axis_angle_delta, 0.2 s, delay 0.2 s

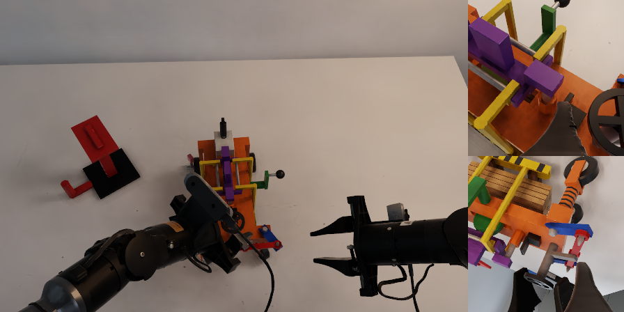R 250 -121 168, 22 71 -66, -92 -6 -38, 34. L 298 21 163, 47 -60 -65, -79 -62 0, 61. Camera 15 26 813, 54 -2 -84, -3 -100 0

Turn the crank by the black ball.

right position: 0.0 0.0 0.0; gripper: 3.5
left position: -1.5 1.7 2.2; rotation: -0.53 -0.85 -0.05 0.6; gripper: 6.2
